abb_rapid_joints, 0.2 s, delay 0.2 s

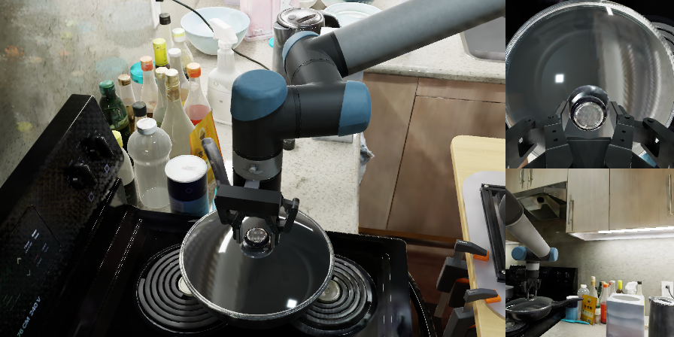R joints -162 -67 87 -111 -90 -72, 564 321 173, 0 0 -100, 100 0 0, 49. Camera 456 949 860, 14 -75 -65, -98 -18 0
MoveAbsJ [-162.3,-67.0,87.4,-110.8,-90.1,-72.1], vmax, fine, tool0;
g_MoveTo 49.1;

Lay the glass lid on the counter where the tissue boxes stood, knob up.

MoveAbsJ [-162.3,-67.1,87.8,-111.0,-90.1,-72.1], vmax, fine, tool0;
g_MoveTo 0.4;
